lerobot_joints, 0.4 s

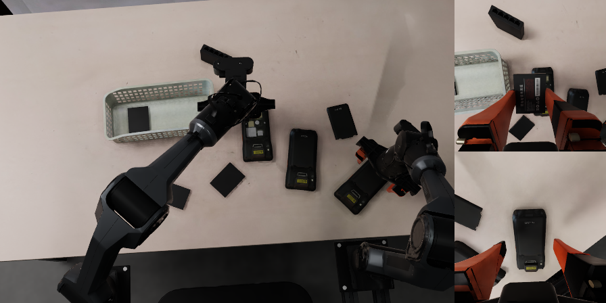R joints -16 88 -34 0 43 33, 200 -356 57, -1 1 -100, -79 -62 0, 85. L joints -48 126 -108 8 62 -43, 373 -43 120, 31 -8 -95, -9 -99 6, 51. Camera 2 17 1105, 26 -3 -96, -10 -99 0
{"right_j1.pos": -16.4, "right_j2.pos": 87.6, "right_j3.pos": -34.3, "right_j4.pos": 0.4, "right_j5.pos": 42.6, "right_j6.pos": 33.0, "right_grip.pos": 85, "left_j1.pos": -48.0, "left_j2.pos": 125.5, "left_j3.pos": -107.7, "left_j4.pos": 8.5, "left_j5.pos": 62.1, "left_j6.pos": -43.0, "left_grip.pos": 52}

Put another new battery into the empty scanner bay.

{"right_j1.pos": -16.4, "right_j2.pos": 87.6, "right_j3.pos": -34.3, "right_j4.pos": 0.4, "right_j5.pos": 42.6, "right_j6.pos": 33.0, "right_grip.pos": 85, "left_j1.pos": -54.4, "left_j2.pos": 132.6, "left_j3.pos": -105.5, "left_j4.pos": 12.6, "left_j5.pos": 50.6, "left_j6.pos": -54.5, "left_grip.pos": 32}
